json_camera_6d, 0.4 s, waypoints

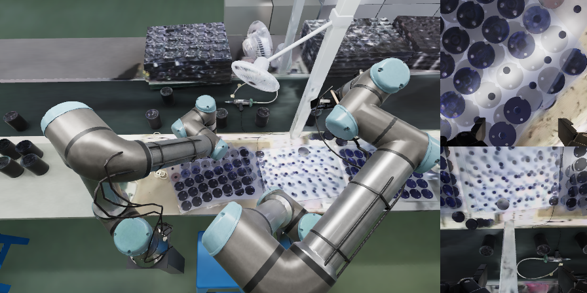R 373 -131 815, 0 8 100, -100 -1 0, 88. L -53 4 1140, 0 54 84, -81 -49 32, 88. Camera 1039, 0 -54 -84
{"right": {"position": [0.373, -0.131, 0.815], "rotation": [-0.012, 0.997, -0.078, -1.000, -0.012, -0.002], "gripper": 0.088}, "left": {"position": [-0.053, 0.004, 1.140], "rotation": [-0.587, 0.681, -0.438, -0.810, -0.493, 0.318], "gripper": 0.088}}

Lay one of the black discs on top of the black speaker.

{"right": {"position": [0.373, -0.131, 0.815], "rotation": [-0.012, 0.997, -0.078, -1.000, -0.012, -0.002], "gripper": 0.088}, "left": {"position": [-0.052, 0.004, 1.141], "rotation": [-0.587, 0.682, -0.437, -0.810, -0.493, 0.319], "gripper": 0.084}}
